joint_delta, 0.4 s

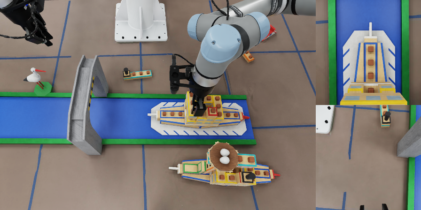R joints 38 -103 135 -69 123 -27, 283 -344 196, -2 26 -96, 100 8 0, 29. L joints -46 -133 -92 -83 -121 39, 549 168 155, 0 1 -100, -100 8 0, 78. Camera 845 -9 791, -42 7 -91, 8 100 5

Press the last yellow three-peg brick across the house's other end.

R500500500500500500501 L503504509486502497460
